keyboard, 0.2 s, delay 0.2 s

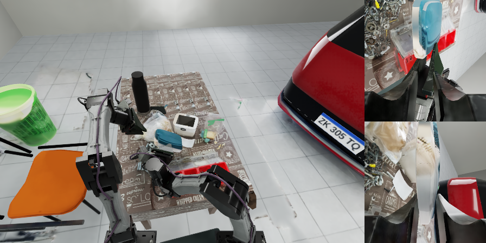R -48 707 457, -5 12 99, 42 -90 13, 22. L -161 611 482, 63 70 32, 71 -70 13, 21. Camera 867, 3 75 66, 100 -3 0

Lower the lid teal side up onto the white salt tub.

R> d11 f2 w20 e2 l4 x22 L> d13 r3 w11 i3 e2 j3 x1
